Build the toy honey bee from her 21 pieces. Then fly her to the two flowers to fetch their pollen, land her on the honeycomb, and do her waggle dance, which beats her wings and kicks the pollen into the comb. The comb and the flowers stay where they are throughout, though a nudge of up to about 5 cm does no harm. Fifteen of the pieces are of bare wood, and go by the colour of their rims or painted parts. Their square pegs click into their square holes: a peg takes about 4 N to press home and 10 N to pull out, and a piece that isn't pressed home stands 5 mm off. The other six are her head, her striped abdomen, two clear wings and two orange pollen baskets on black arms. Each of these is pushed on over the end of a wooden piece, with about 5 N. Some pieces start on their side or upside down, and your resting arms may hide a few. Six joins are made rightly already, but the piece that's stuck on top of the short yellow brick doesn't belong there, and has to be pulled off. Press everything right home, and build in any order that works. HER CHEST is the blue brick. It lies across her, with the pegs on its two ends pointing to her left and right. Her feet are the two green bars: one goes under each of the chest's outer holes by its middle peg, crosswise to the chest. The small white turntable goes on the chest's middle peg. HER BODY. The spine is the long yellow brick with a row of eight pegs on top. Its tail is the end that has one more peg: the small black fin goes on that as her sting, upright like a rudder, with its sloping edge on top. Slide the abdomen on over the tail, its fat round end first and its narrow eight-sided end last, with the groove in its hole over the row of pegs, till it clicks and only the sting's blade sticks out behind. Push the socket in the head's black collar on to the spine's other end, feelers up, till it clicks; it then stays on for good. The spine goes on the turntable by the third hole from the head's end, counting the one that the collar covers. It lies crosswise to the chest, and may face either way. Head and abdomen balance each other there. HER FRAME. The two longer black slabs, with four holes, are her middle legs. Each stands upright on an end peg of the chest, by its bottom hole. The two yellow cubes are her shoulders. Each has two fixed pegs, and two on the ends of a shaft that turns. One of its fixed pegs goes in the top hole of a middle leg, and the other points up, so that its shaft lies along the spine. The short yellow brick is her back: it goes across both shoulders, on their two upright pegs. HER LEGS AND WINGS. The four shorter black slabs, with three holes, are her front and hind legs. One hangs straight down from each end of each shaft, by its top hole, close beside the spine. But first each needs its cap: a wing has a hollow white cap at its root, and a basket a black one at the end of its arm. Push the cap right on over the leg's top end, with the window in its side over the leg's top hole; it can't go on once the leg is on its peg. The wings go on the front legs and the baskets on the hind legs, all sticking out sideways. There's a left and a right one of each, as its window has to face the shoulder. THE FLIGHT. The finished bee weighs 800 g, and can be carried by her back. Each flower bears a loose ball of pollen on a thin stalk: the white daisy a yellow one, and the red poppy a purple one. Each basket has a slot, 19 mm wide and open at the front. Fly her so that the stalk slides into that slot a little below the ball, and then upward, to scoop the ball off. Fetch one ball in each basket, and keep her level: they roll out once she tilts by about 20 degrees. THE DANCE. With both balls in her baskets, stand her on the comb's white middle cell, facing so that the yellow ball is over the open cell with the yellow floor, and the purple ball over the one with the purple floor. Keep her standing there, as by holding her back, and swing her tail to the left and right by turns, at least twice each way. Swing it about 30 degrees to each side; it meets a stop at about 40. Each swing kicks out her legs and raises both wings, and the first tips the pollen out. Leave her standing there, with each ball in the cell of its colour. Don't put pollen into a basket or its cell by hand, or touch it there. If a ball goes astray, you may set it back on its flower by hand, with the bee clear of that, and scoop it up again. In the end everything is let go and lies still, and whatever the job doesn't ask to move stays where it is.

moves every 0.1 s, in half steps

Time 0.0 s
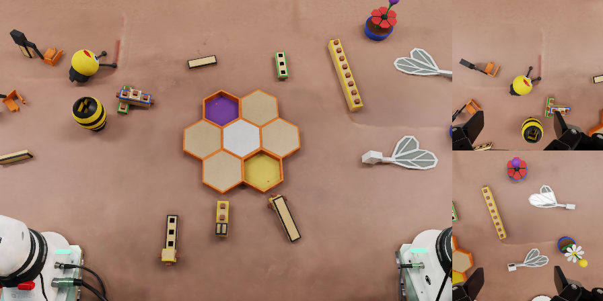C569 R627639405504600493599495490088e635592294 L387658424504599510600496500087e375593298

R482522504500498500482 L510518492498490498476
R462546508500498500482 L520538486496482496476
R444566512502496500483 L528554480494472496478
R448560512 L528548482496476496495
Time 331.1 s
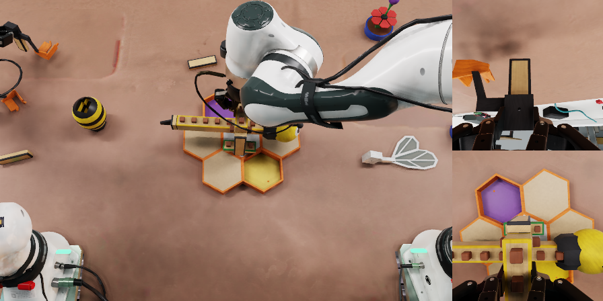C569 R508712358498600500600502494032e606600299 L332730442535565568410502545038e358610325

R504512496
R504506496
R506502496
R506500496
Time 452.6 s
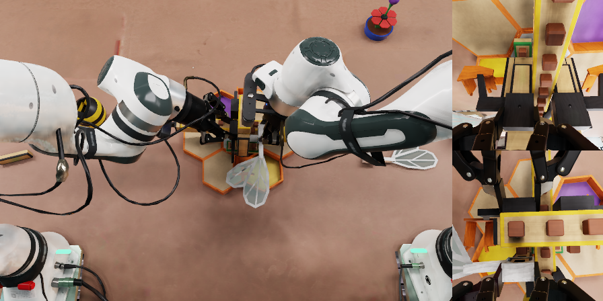C569 R522721347479598501507501600039e617593289 L503719349570571496506499600039e399595290

R494488504
R494486504
R494488502
R498492500
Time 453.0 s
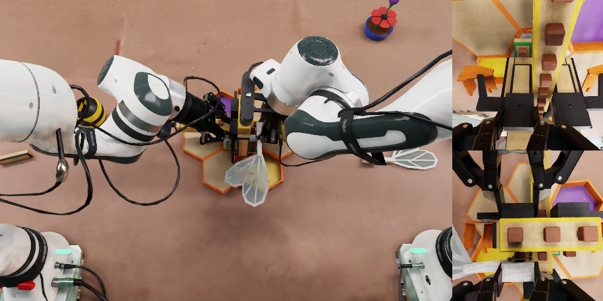C569 R521719348479598502506499600039e617593289 L503719349570571496506499600039e399595290

R500494500
R500496498
R500496498
R502496498
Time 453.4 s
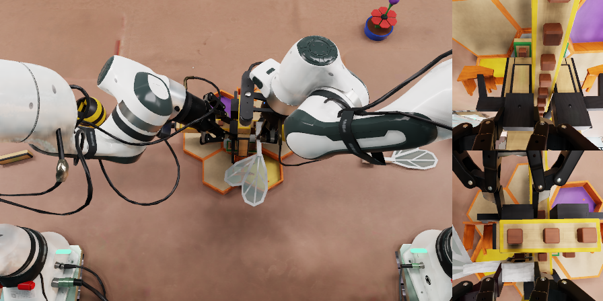C569 R521719348479598503506499600039e617593289 L503719349570571496506499600038e399595290

R502496498
hold
hold
hold
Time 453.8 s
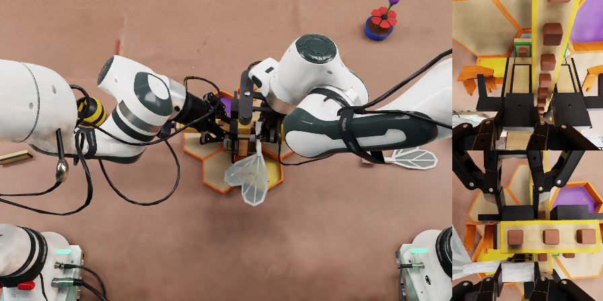C569 R521719348480598502506499600039e617593289 L503719349570571496506500600038e399595290

hold
hold
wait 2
R500500500498500498490
hold
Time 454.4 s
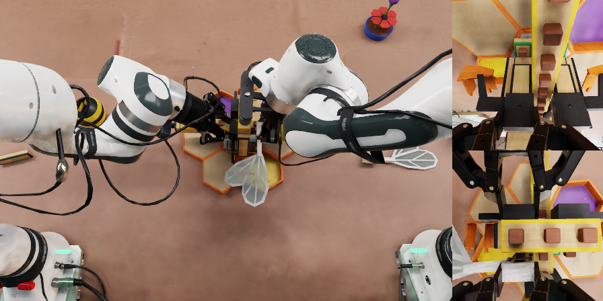C569 R521719348480598501506500600039e617593289 L503719349570571496506500600038e399595290

R498500502
R494500502
R494502502
R494502500
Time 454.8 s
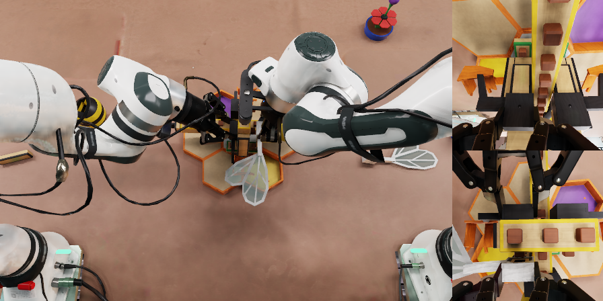C569 R521718348481598501506500600039e617593289 L503719349570571496506500600038e399595290

R494504500
R494504500
R494502498
R494502498
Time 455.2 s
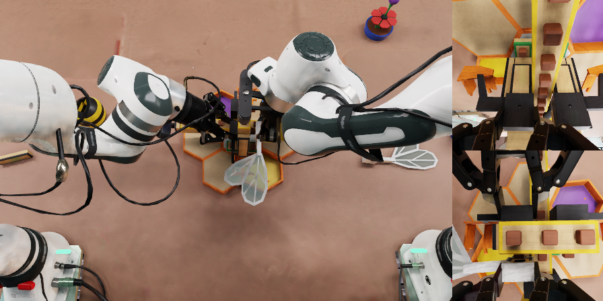C569 R520719348481598501506500600039e617594290 L503719349570571496506500600038e399595290

R496500498
hold
R498500500
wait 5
R498500500
hold
hold
R496500500
R496500500
R494500500
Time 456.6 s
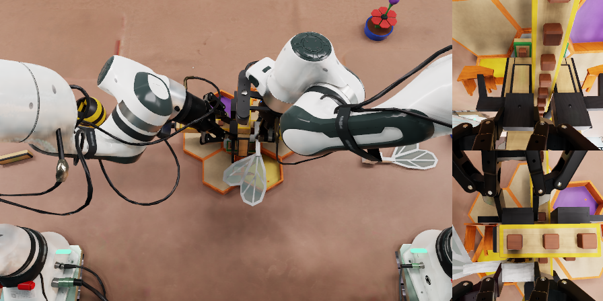C569 R520719348481598501506500600039e616594290 L503719349570571496506500600038e399595290

R492500500
R492500500
R492498500
R494498500
R494498500
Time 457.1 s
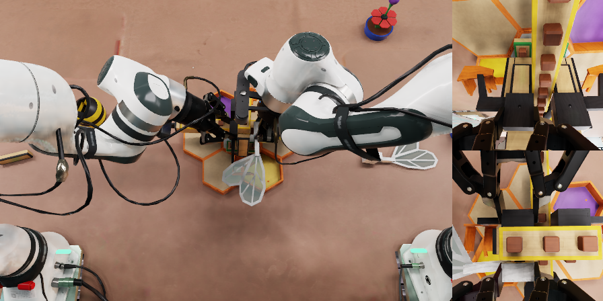C569 R519719348481598501506501600039e616594291 L503719349570571496506500600038e399595290

R496498500
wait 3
R506498500
R512496502
R518496502
R520496502
R520496502
R520496502
R520496502
R520496502
R520496502
R520496500
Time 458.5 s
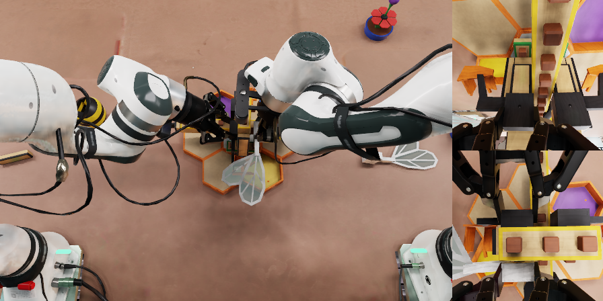C569 R519719348481598501506500600039e616594291 L503719349570571496506500600038e399595290

R518496500
R514496500
R506496498
R500496498
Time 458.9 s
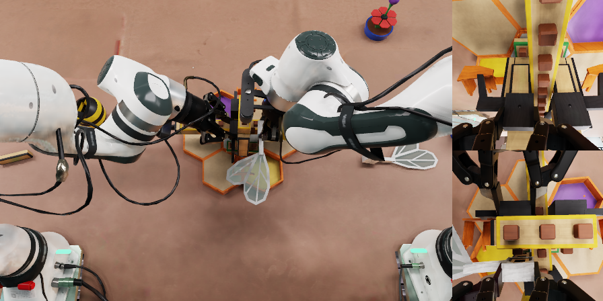C569 R522719349481598501506500600039e617593289 L503719349570571496506500600038e399595290

R496498498
R494500498
R494500498
R494502498
R494502498
R494502498
R494502498
R494502498
R494502498
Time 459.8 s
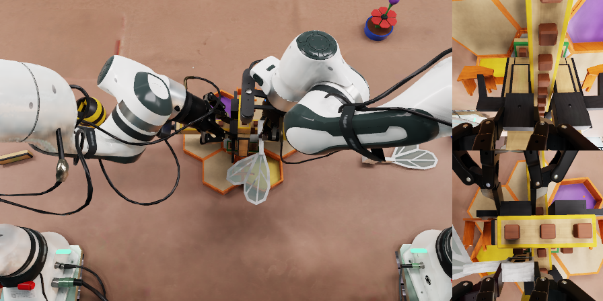C569 R522718349481598501506500600039e618593289 L503719349570571496506500600038e399595290

R496502498
R498502498
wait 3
R498502500500500502490
R496502500500498504490
R496502500
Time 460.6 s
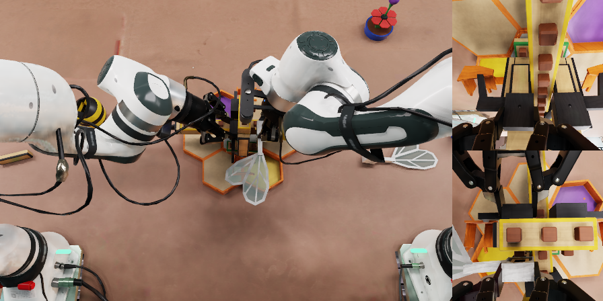C569 R521718348479598501506500600039e617593289 L503719349570571496506500600038e399595290

R496504500
R498504500
R496504500
R496504500
R496504502
R496504502
R496504502
R496504502
R494504502
R494504502
R494504502
R494504502
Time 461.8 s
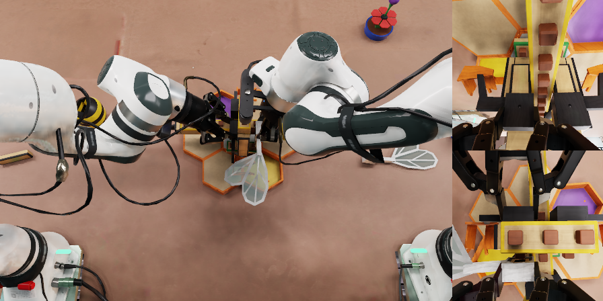C569 R520718348479598501505500600039e617593289 L503719349570571496506500600038e399595290

R494504502
R494502502
R494500502
R494498504
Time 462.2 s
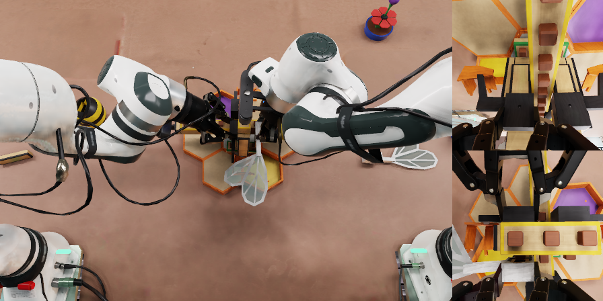C569 R520719348479598501505500600039e617594290 L503719349570571496506500600038e399595290

R494496504
R494498502
R494498502
R492498502
R490498502
R492498502
R492498502
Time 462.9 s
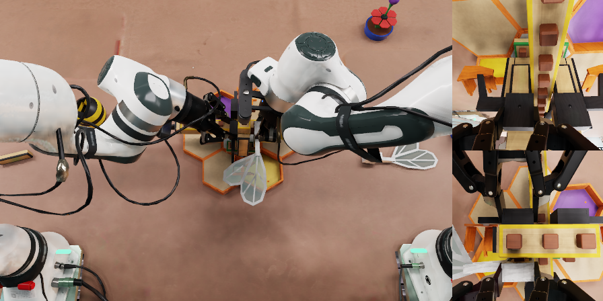C569 R519719348478598501505501600039e617594290 L503719349570571496506500600038e399595290

R492496502
R496496502
hold
hold
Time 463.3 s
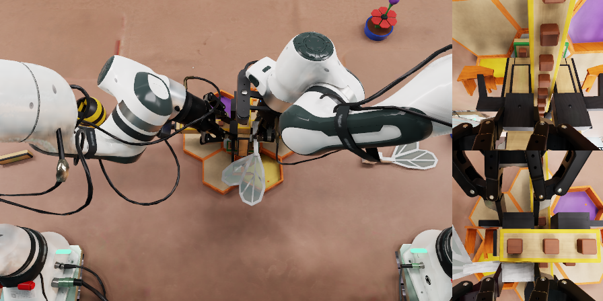C569 R518719348478598501504500600039e616594291 L503719349570571496506500600038e399595290

hold
hold
hold
hold
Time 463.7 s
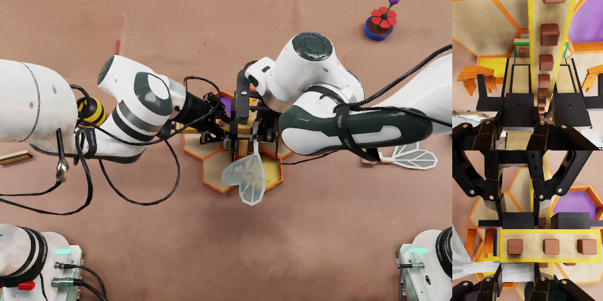C569 R518719348479598501504500600039e616594291 L503719349570571496506500600038e399595290

hold
hold
R492500502500502496490 L502498500
R484502502502502492490 L504498500
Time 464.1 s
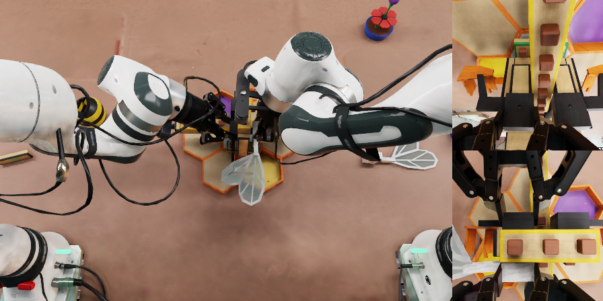C569 R518719348480598501505500600039e616594291 L503719349570571496506500600038e399595290

R466498502498502494490 L516496496500502498490
R450494500494502498490 L526492494
R442494500498502506490 L534488492
R434492498502502514490 L540486492500504496490
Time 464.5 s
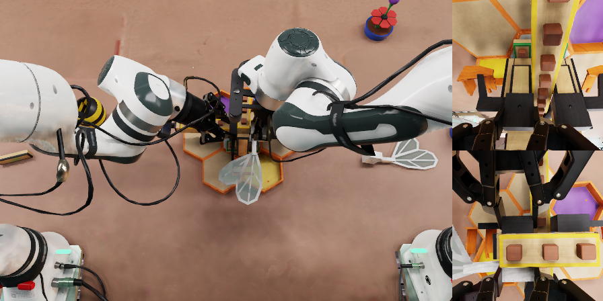C569 R517718348485599500506501600039e615595292 L503720349570571497506499600038e399596290

R436492498508498518490 L542486490
R436492498512494520490 L542486490498504496490
R436492498510492516490 L542486490498504496490
R436492498506492512490 L542486488498504496490
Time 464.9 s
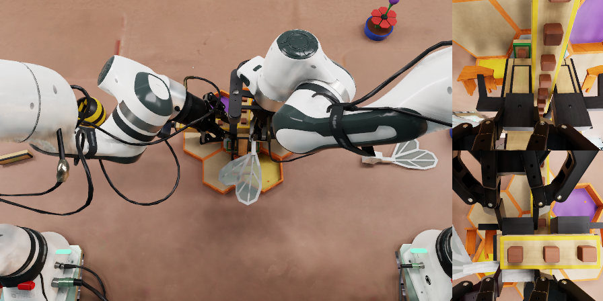C569 R517718349484599501506500600039e614595292 L503720349570571497506499600038e399596290

R452496498504496512490 L534488490
R462498498502500510490 L526490492
R464498498502500510490 L526490492
R472500498500500510490 L520492494498502498490
R478502500500500508490 L516492496
R484502500500500508490 L512494496
R490504500500502506490 L508496498
R496506500 L504496498
R502508500 L500498500
R506508502500502504490 L496498500
R506508500
R506508500
R506508500
R506508500
R506508500
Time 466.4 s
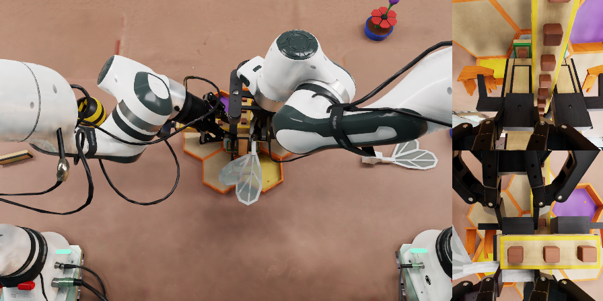C569 R517718349485599501505500600039e614595292 L503720349570571496506499600038e399596290

R506508500
R506508500
R508508498
R508508498
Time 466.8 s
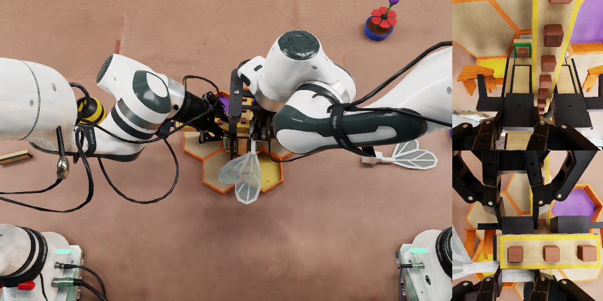C569 R517718349484599502506499600039e614595292 L503720350571571496506500600038e399596290

R508506498 L500498496
R508506498 L500498496
R508506498
R508506496
R508506496
R508506498
R508506498
R508506498
R508506498
R508506498
R508506498
R508506498
R500502498 L502498498
R492500500500498504490 L504500500
R470494498504496510490 L518496496500502498490
R450490496508494516490 L532490492
R438488496504492514490 L540488490
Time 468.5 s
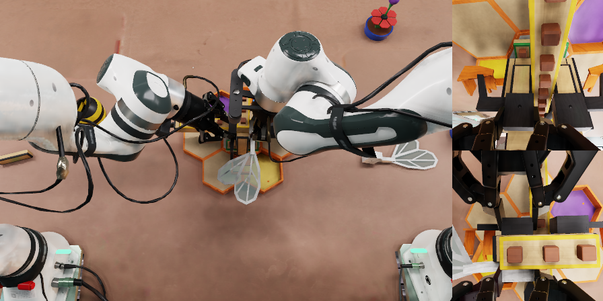C569 R516718349483598502506499600039e614595292 L503720350570571496507499600038e399596290

R428484494500490510490 L548486488500504496490
R428484494498496510490 L548486488
R428484494494500510490 L548486488
R428484494498500514490 L548486488
R428484494502500518490 L548486488
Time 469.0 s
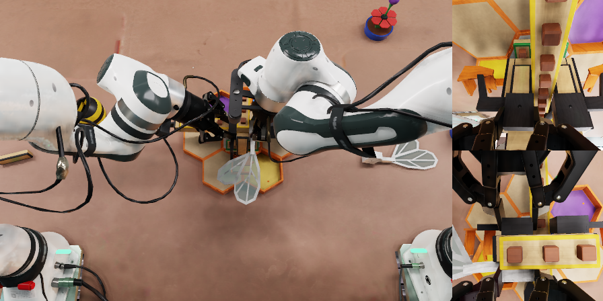C569 R516718349483598502507499600039e614595292 L503720350570571496507499600038e399596290

R442488496502498514490 L538488492
R456490496500496510490 L530492494498502498490
R458490496500496508490 L530492494
R468492498500496508490 L522494494
R476494498500496506490 L518494496
R482496498 L514496498
R488498500500498504490 L510498498498500498490
R494498500 L506498498
R500500500498498502490 L502500500
R504502500 L498500500498498500490
R506502500 L498502502
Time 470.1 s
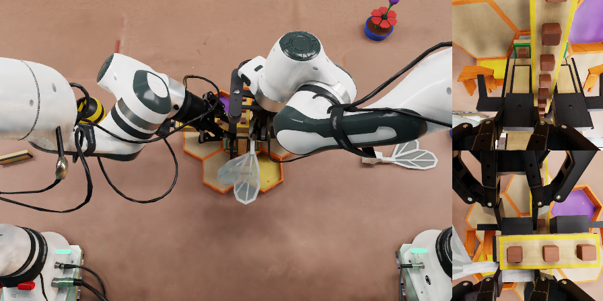C569 R516718349483598502507499600039e614595292 L503720350570571495508499600038e399596291

R506502500 L498502500
R506502500 L498502500
R506502500 L498502500
R506502500 L498502500
R506502500 L498502500
R506502500
R506502500
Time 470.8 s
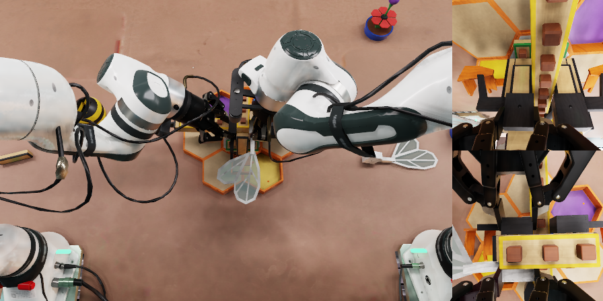C569 R516718349482598501507500600039e615595292 L503720350570571495507500600038e399596291

R506502500
R506502500
R506502498
R506502498
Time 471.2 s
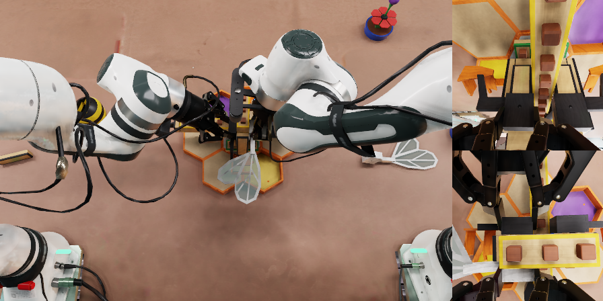C569 R516718349482598501506500600039e615595292 L503720350570571495507500600038e399596291

R506502498
R510502498500500498490 L494502502
R516504500 L488504502
R518504500 L486504502
R522506500500500496490 L484506504
R522506498 L484506502
R522504498 L484506502
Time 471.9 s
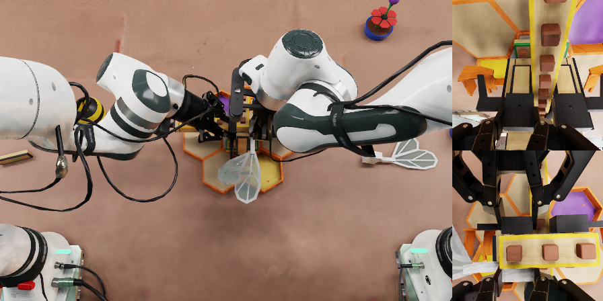C569 R516718349481598501506500600039e615595292 L502720350570571495507500600039e399596291

R522506498 L484506502
R522506498 L484506502
R522506498 L484506502
R522506498 L484506502
R522506498 L484506502
R522506498 L484506502
R516506498 L488506502
R512506498500500498490 L492506500
R506506500 L496504500
R502506500 L500504500
R502506500500500500514 L500504500500500500514
R502506500500500500513 L500504500500500500513
R502506500500500500513 L500504500500500500513
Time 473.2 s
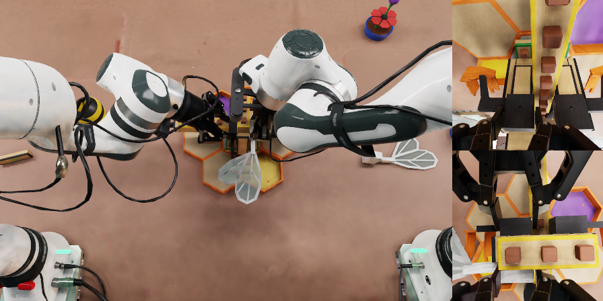C569 R516718350481598501506500600048e615595292 L502720349570571494507501600048e399596291

R502506498500500500508 L500504502500500500507
R500504492 L504498510
R496504488 L506494512
R496502490 L506494512
